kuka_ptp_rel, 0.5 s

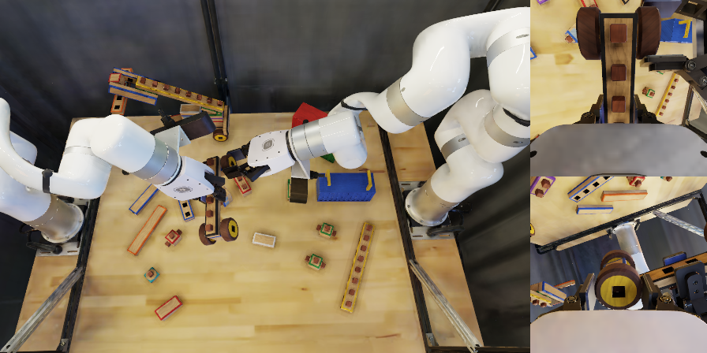R joints 190 -4 -202 29 -20 -42 -151, 41 18 262, -2 91 -41, -95 11 31, 51. L joints -2 -17 -4 42 1 32 -96, -40 56 263, 0 -43 -90, 0 -90 43, 31. Camera -350 -63 988, 44 0 -90, -4 -100 -2

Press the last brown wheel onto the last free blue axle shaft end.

R: PTP_REL {A1 -0.07, A2 -0.74, A3 0.00, A4 0.48, A5 -0.17, A6 -0.26, A7 0.31}
R: GRIP(63.3)
L: GRIP(19.1)
